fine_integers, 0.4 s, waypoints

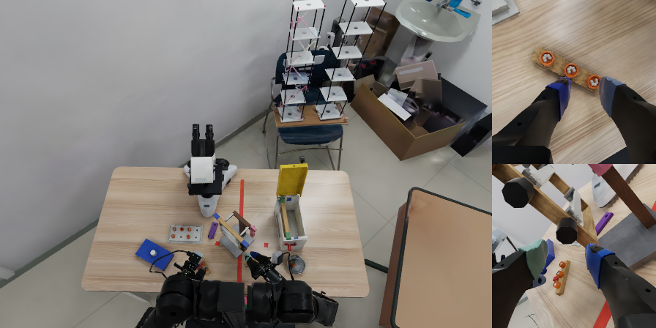R 214 -35 116, 66 75 -2, 52 -48 -70, 35. L 175 158 51, 52 -35 -78, -47 -88 8, 26. Camera -104 -26 1325, 52 1 -85, 3 -100 1
21404,-3479,11553,-17167,-540,-11626,3467,17523,15830,5090,26909,-6283,9067,2565

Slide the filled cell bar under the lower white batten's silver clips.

21440,-3446,11563,-17151,-502,-11631,3566,17090,17582,4259,24434,-9030,10606,2581
